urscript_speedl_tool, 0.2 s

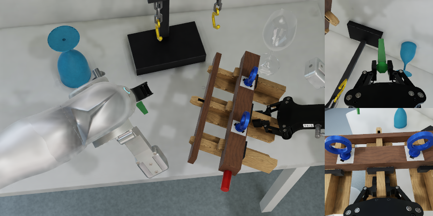R 201 841 400, -90 41 16, 25 16 96, 14. L -55 765 408, 11 85 51, -87 33 -36, 19. Camera 1040, 0 89 45, 100 0 0

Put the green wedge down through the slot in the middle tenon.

speedl(in_tool([0.043, -0.009, 0.087, 0.11, -0.16, 0.03]), a=5) # right
rq_move(255) # right
speedl(in_tool([-0.029, -0.036, -0.002, -0.03, -0.10, 0.72]), a=5) # left
rq_move(255) # left
